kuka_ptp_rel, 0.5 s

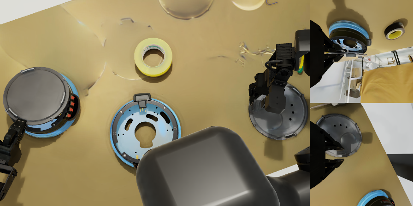R joints -5 -59 38 -81 30 -52 68, 207 -342 59, -35 21 -91, 53 85 0, 31. L joints 5 78 -48 -86 144 15 -30, 375 392 130, 75 -51 -41, 34 -23 91, 7. Camera 151 38 1180, 14 -5 -99, -33 -94 0

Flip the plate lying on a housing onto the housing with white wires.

R: GRIP(31.7)
L: PTP_REL {A1 -0.47, A2 -1.50, A3 -0.06, A4 1.84, A5 -0.79, A6 0.81, A7 5.48}
L: GRIP(0.0)
